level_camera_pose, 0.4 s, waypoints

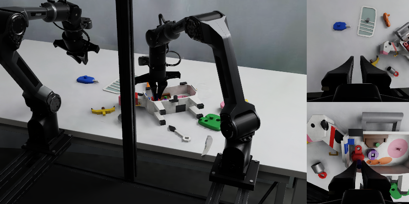R 9 673 1261, -2 100 8, 96 0 29, 10. L -250 557 1308, 16 88 44, 94 0 -34, 15. Camera 740, 0 49 87, 100 0 0
R502668565498600508596500529010 L437639577516588544594500466015

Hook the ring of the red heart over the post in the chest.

R502669565497600509596500529000 L437639577516589544594500466015
